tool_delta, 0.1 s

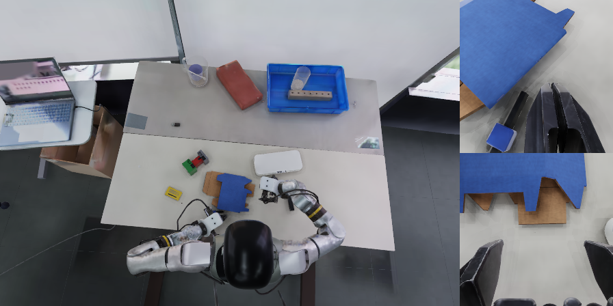R 146 1039 192, -56 82 10, 19 2 98, 66. L -7 1059 88, 73 54 42, 50 1 -87, 0. Camera 1084, 1 95 32, 100 -1 0

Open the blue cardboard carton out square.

R500500500500500500501 L500502501499500499500
